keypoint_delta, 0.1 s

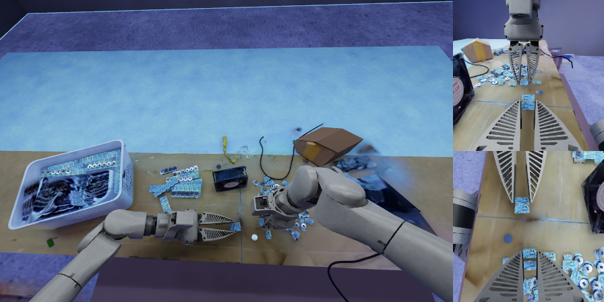R 96 736 168, -23 97 -1, -6 0 100, 25. L -22 722 147, 90 43 6, 7 0 -100, 26. Camera 759, -4 85 53, 100 4 0

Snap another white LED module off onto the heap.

R495494498508501485505501515 L500500500498500526502500474
